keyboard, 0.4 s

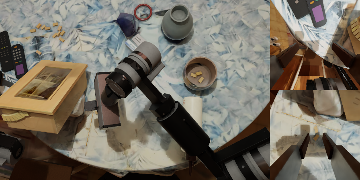R -172 686 72, -35 93 -7, -16 1 99, 28. L -504 648 152, 1 100 -2, 100 -1 -6, 74. Camera 743, -9 98 19, 100 9 0

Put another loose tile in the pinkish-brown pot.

R> a12 f20 s2 q1 x1
